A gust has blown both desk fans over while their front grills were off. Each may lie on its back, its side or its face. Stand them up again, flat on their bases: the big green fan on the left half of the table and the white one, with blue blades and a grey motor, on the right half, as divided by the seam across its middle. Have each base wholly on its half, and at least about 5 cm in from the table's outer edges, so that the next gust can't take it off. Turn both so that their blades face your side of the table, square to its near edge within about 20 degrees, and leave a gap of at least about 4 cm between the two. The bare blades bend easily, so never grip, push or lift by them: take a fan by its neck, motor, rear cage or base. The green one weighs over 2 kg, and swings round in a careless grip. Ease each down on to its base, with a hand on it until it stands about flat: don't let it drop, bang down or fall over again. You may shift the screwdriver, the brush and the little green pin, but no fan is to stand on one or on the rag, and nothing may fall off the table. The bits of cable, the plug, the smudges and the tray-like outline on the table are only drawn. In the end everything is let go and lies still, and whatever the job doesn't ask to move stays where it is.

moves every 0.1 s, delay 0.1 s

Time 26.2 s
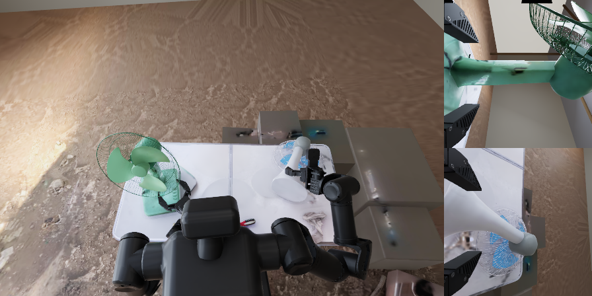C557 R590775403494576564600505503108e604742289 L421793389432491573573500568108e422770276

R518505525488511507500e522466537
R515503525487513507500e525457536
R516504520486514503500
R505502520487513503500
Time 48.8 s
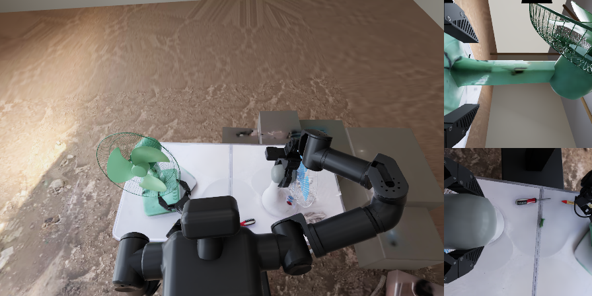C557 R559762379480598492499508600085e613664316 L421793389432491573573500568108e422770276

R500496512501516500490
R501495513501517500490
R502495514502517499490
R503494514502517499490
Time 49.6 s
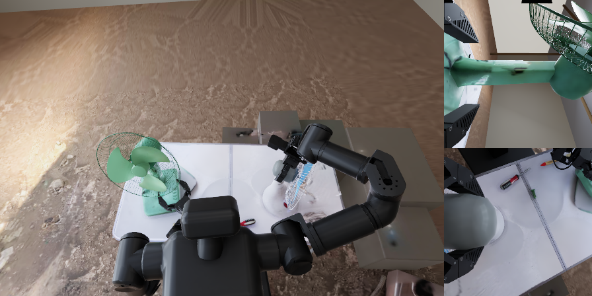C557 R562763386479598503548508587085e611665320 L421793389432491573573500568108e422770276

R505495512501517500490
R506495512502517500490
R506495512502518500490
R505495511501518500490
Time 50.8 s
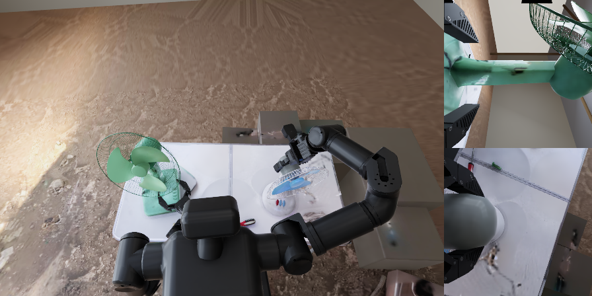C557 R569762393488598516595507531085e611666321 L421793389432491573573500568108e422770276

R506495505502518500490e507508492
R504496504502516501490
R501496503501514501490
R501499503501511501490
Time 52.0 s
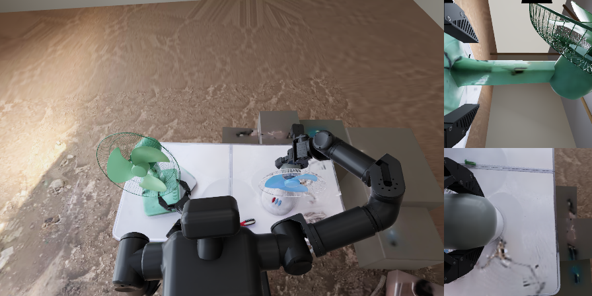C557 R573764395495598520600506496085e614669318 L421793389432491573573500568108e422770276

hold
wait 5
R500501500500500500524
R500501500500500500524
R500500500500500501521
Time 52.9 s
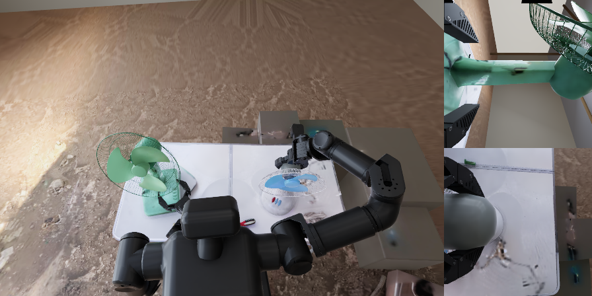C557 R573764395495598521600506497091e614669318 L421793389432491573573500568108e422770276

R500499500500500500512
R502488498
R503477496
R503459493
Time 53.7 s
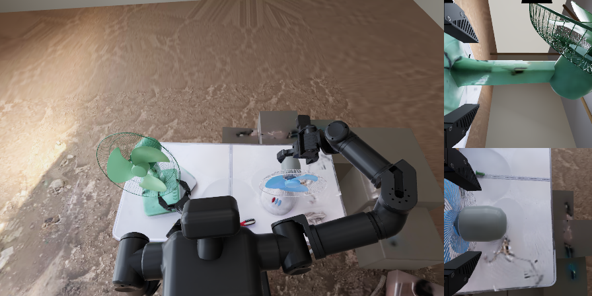C557 R573742390493598519600507497108e615664311 L421793389432491573573500568108e422770276

R504486501
R503500499
R502500499
R502500500
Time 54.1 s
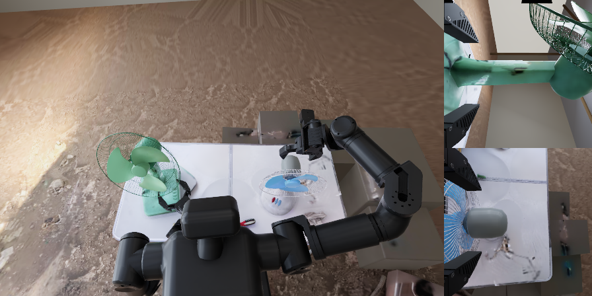C557 R574735389494598521600507497108e614661309 L421793389432491573573500568108e422770276

R502500500
R502500500
hold
hold
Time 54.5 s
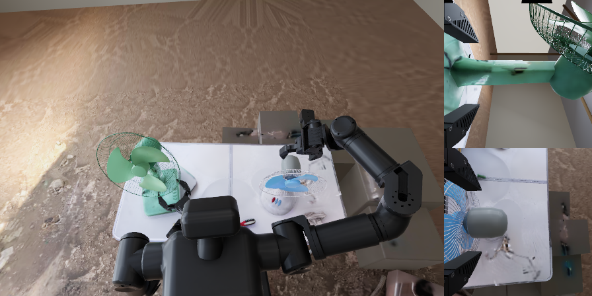C557 R574735389494598521600507497108e614661309 L421793389432491573573500568108e422770276

hold
hold
hold
hold
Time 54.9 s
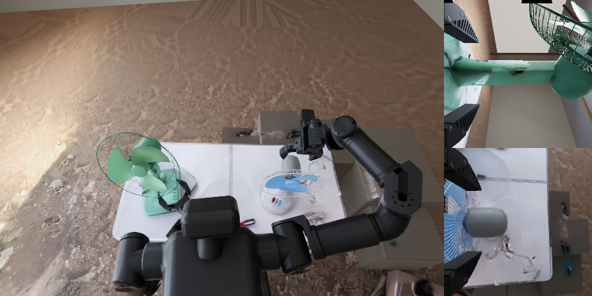C557 R574735389494598521600507497108e614661309 L421793389432491573573500568108e422770276

hold
hold
hold
hold
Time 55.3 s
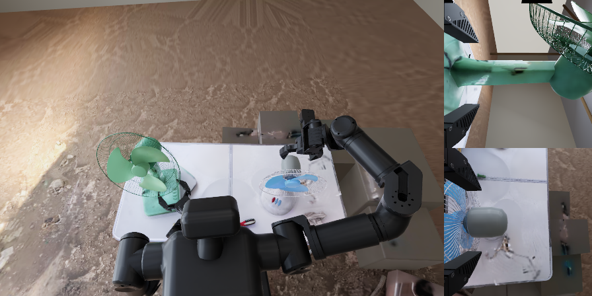C557 R575735389494598521600507497108e614661309 L421793389432491573573500568108e422770276

done
